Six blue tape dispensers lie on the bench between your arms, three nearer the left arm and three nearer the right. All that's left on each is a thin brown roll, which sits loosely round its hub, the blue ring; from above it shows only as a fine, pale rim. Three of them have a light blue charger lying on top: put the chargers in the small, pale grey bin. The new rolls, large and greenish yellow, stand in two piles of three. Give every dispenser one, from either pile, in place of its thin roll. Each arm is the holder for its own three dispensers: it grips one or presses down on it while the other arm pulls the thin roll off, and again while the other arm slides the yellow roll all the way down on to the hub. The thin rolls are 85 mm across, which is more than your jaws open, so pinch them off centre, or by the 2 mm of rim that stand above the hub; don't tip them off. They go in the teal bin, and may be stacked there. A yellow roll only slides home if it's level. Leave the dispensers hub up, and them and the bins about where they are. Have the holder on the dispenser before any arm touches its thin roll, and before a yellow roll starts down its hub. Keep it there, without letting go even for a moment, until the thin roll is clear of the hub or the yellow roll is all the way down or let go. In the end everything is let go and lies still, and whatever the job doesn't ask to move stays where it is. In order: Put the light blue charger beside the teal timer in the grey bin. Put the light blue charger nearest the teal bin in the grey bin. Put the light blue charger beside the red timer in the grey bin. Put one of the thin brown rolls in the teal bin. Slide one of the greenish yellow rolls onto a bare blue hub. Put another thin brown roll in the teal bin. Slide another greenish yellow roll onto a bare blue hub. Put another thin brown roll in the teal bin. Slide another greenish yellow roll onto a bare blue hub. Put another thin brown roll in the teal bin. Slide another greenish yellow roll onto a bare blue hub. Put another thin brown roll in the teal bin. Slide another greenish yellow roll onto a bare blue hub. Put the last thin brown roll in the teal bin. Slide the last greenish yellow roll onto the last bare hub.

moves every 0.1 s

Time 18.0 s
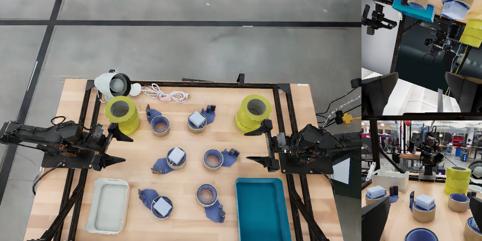C565 R559708316400500497497493600080 L457712314598501479520527594080

L508504501502495505486
L515507503504489510486
L519507504504486512491
L519507504504486512500
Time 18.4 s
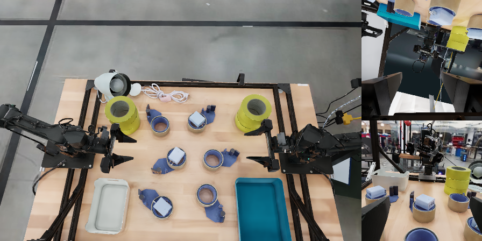C565 R559708316400500497497493600080 L462715315599515494503524597067

L520507503503487513500
L520508504502487514500
L520508505501487514500
L520510504501487515500
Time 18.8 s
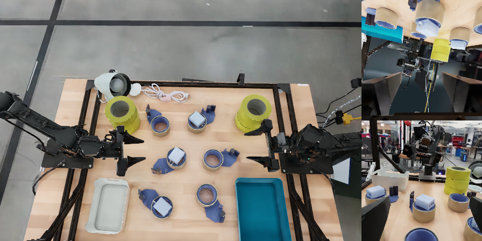C565 R559708316400500497497493600080 L470719317593535512481519596066

L520510504501487515500
L520508503500488514500
L520508503498488514500
L520508503498488515500
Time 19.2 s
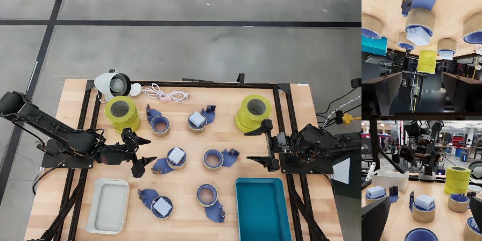C565 R559708316400500497497493600080 L477723318580553526461513591066

L520508503497488514500
L519509503496488514500
L519510503495488514500
L519510502495489514500
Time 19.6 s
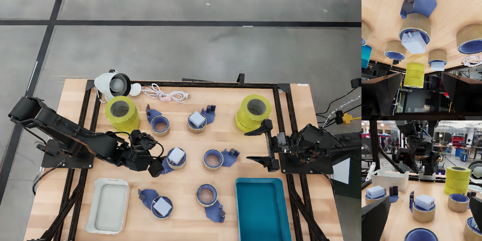C565 R559708316400500497497493600080 L484726319563569536444508583066

L519510502494489513500
L518509502493489513500
L518511502492489512500
L517512502492489512500
